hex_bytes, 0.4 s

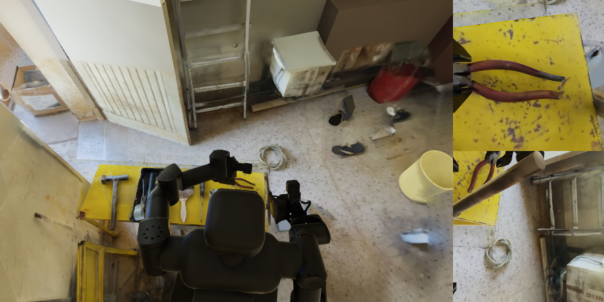R 270 1090 459, -8 60 80, 99 0 10, 105. L 52 1277 608, 23 97 1, -23 6 -97, 29. Camera 1332, 1 85 53, 100 -1 0

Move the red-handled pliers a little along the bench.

800800800800800800000832A3092C8697FC670E16
